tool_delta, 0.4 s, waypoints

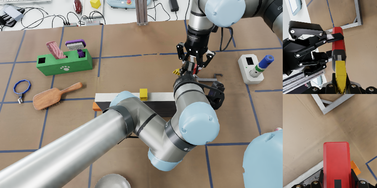R 158 616 375, -2 93 -37, 82 -20 -54, 43. L 109 558 323, 6 64 76, -23 75 -62, 15. Camera 813, -5 91 41, 100 6 0

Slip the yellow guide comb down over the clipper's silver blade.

R500500500500500500460 L504500509500500500485
